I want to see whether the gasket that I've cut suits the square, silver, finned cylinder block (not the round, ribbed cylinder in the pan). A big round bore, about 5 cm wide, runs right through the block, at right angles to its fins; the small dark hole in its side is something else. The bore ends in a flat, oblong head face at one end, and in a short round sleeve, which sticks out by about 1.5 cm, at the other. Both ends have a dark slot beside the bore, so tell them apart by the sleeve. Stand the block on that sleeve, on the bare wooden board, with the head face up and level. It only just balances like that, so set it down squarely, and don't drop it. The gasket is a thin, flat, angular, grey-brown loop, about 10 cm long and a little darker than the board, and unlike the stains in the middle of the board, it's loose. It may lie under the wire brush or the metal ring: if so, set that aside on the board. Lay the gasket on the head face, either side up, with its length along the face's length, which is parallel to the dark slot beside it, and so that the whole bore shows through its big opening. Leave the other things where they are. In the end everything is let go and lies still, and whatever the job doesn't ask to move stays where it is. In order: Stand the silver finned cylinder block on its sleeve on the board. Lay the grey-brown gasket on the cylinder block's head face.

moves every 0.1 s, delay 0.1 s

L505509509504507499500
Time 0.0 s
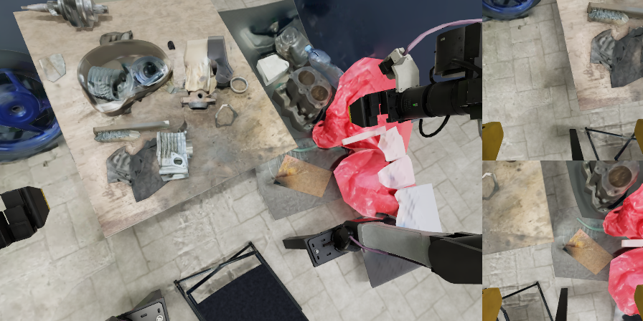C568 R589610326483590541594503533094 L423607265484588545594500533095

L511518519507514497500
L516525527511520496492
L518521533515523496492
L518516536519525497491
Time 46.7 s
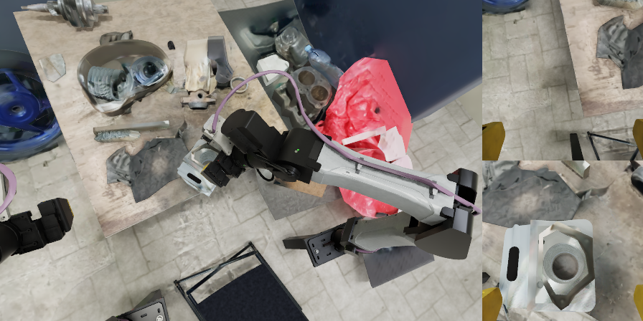C568 R507643306451582530552501585094 L423627265484588545594500533092

hold
hold
hold
hold
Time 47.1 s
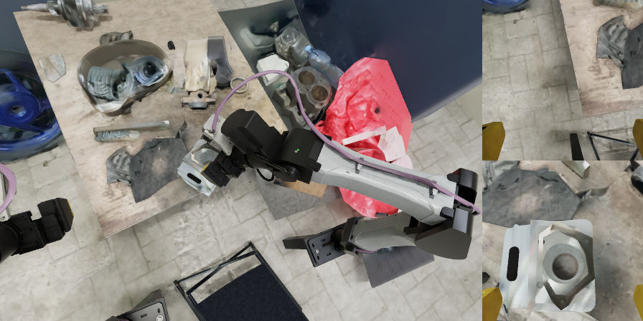C568 R507643306451582530552501585094 L423627265484588545594500533092

hold
hold
hold
hold
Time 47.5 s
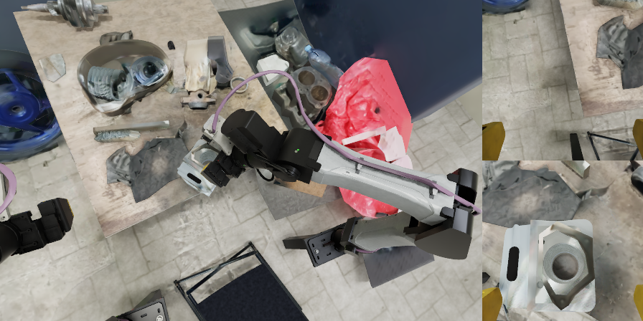C568 R507643306451582530552501585094 L423627265484588545594500533092

done
